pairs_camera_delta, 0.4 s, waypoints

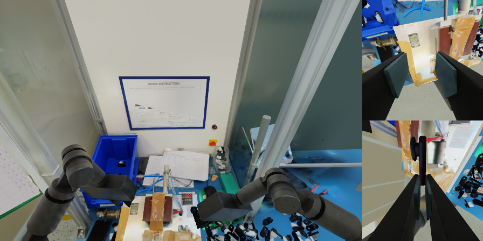R 63 328 556, -63 65 42, 74 34 58, 6. L -204 286 611, 21 72 66, 96 -4 -26, 38. Base. Camera 887, 0 -81 -58

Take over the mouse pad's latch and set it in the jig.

R: position x=-81 y=+35 z=-37 rotation rx=-8.0 ry=-7.0 rz=+19.0 grip=-6 | L: position x=+83 y=+16 z=-66 rotation rx=-6.3 ry=-1.7 rz=-15.8 grip=+1 | base forward=+0 left=+0 turn_left=-0.1
